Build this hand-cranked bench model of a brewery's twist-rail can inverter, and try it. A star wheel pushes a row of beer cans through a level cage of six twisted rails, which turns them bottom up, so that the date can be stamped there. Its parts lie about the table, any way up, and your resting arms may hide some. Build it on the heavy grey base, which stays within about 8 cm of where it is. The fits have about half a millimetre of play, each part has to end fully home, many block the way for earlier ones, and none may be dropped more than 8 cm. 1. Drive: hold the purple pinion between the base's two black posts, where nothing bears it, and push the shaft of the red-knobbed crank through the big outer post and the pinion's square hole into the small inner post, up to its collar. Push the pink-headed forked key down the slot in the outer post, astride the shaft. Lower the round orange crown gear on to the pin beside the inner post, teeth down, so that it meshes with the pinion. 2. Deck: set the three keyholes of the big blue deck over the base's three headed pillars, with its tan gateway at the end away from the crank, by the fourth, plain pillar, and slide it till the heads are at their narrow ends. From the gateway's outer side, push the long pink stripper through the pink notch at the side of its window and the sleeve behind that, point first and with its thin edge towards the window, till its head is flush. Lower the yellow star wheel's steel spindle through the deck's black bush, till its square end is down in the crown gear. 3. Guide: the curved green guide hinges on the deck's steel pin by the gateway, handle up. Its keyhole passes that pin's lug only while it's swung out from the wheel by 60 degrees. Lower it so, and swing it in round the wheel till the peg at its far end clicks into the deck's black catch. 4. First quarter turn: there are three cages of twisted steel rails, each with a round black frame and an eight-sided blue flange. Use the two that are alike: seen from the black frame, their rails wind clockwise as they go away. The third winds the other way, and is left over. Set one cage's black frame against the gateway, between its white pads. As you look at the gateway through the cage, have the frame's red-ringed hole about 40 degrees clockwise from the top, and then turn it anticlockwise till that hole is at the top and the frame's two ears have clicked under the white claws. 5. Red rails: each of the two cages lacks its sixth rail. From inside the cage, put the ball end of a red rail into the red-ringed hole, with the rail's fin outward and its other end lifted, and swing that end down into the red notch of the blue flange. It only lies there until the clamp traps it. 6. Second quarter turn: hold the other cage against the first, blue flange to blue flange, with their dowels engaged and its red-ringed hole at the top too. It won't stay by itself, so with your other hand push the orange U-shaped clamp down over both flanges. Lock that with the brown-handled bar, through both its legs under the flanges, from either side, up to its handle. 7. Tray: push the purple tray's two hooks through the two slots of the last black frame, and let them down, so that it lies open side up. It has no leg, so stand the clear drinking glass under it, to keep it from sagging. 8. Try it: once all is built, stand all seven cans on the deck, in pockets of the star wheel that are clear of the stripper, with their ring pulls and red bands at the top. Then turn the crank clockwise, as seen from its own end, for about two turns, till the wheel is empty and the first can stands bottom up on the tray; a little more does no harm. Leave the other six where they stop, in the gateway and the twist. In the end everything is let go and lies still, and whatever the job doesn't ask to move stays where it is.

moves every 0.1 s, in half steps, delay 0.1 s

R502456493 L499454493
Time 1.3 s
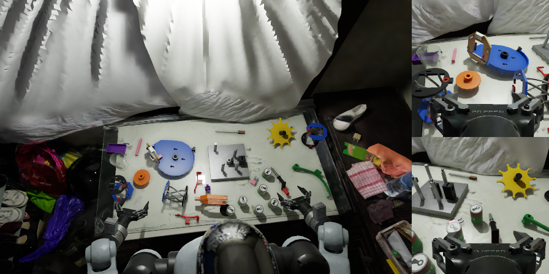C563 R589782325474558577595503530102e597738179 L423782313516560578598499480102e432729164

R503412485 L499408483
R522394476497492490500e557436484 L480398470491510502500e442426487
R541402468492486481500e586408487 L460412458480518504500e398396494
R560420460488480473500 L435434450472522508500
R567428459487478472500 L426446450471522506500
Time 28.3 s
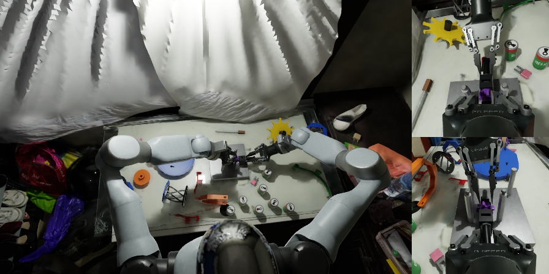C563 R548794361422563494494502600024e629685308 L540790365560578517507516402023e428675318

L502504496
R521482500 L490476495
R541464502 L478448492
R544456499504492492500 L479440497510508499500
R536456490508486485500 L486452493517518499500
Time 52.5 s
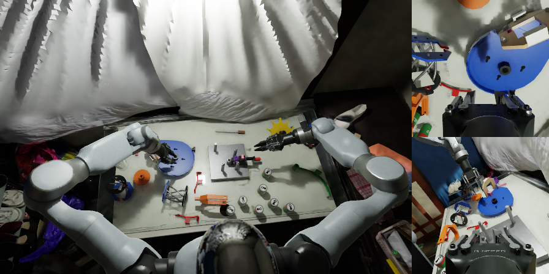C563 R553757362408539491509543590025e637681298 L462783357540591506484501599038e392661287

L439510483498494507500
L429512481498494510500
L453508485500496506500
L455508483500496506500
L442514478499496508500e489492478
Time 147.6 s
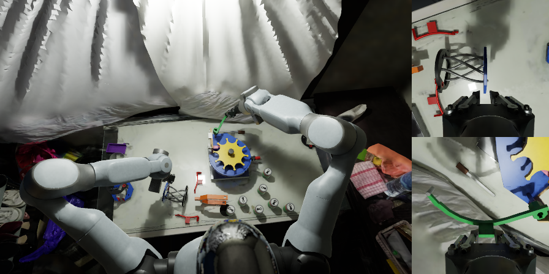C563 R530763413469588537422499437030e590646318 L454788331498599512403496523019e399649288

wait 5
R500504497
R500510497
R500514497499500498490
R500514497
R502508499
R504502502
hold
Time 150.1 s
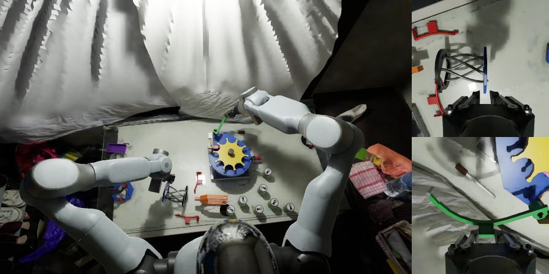C563 R530765413469588536422499437030e589647319 L454788331498599512403496523019e399649288

hold
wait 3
R500502503
R500506503500502500490
R500510503
R497512500
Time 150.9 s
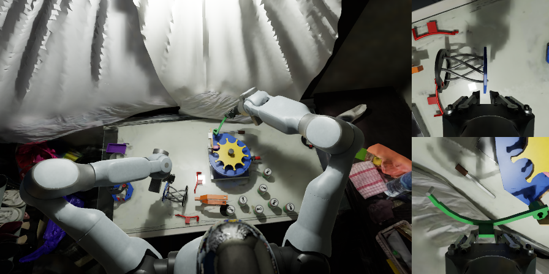C563 R530765413470588537422499438030e589647319 L454788331498599512403496523019e399649288

R497512500
R500514500
R500514500e511518507
R500514500e511518507
R497514500
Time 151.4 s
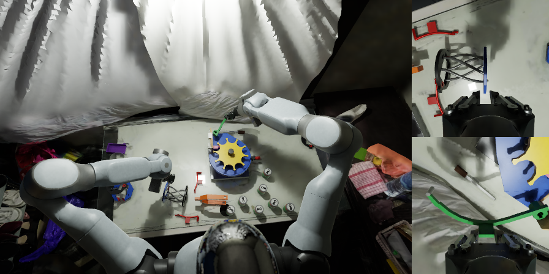C563 R530768412470588537422499438030e590649320 L454788331498599512403496523019e399649288

R498514501
R498514501
R498512501
R497512500
R499512498
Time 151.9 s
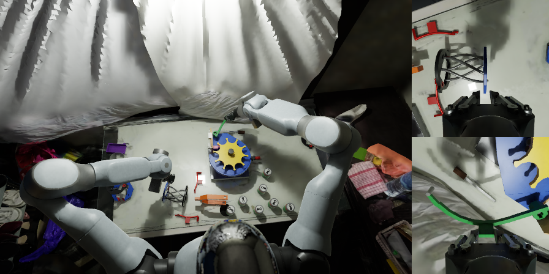C563 R530771412470588536422499438030e590652321 L454788331498599512403496523019e399649288

R500514500e508516506
R498514501e508518506
R497514500
R497512500
R500512500
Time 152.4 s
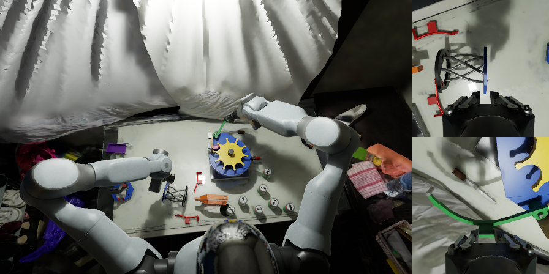C563 R530774412470588536422499438030e591654322 L454788331498599512403496523019e399649288

R500510500
R502510499
R500510497
R500508497
R500508497
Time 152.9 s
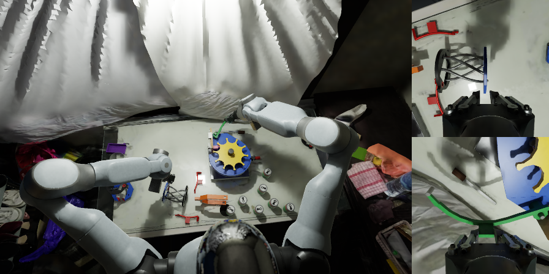C563 R530775413469588537422499438030e592655322 L454788331498599512403496523019e399649288

R500508497
R500508497
R500508497
R500508497
R500508497
R512504490499516498490
R523502481499530498490
R525500474499534498490
R525500471500536500490
R521500469500536500490
R520500468500534500490
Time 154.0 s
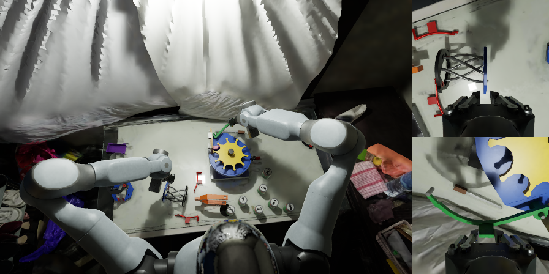C563 R536775406483588544406499466030e594652320 L454788331498599512403496523019e399649288

R517500467500534500490
R516500466499534498490
R512500464499534498490
R510500465500536500490e501506504
R505500478500520500490e505510503
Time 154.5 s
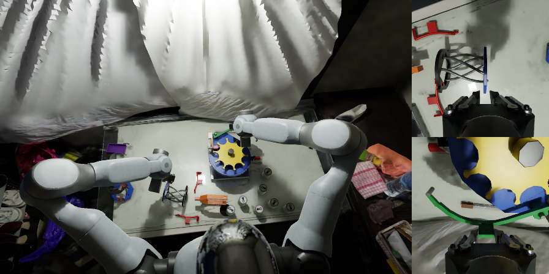C563 R541775396499588547400499500030e593651319 L454788331498599512403496523019e399649288

R502502480500516500490
R502502477500522500490
R502502477499520498490
R500502487500510500490
R498502488500508500490
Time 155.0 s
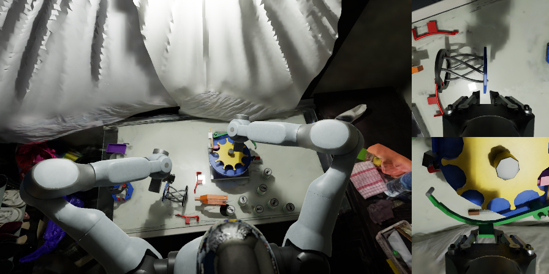C563 R541775392506588547401499514030e593651320 L454788331498599512403496523019e399649288

R498502486498512501490
R498502486499512498490e502514506
R498502486500512500490e504516507
R497504484498512501490
R498502486498510501490
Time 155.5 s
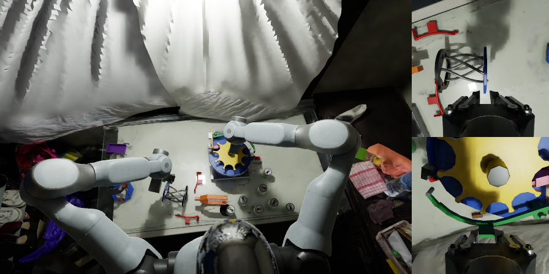C563 R541775388511588546404499526030e592653321 L454788331498599512403496523019e399649288

R498502494
R497502497
R497502497
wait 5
R498502494499506498490
R499502490499512498490
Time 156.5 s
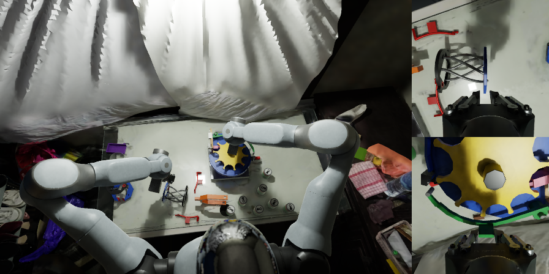C563 R541775387513588545405499530030e592653322 L454788331498599512403496523019e399649288

R500502487502512499490
R500502487502514499490
R499502490500508500490
R499504493497502500490e511514504
R499506490e515518503
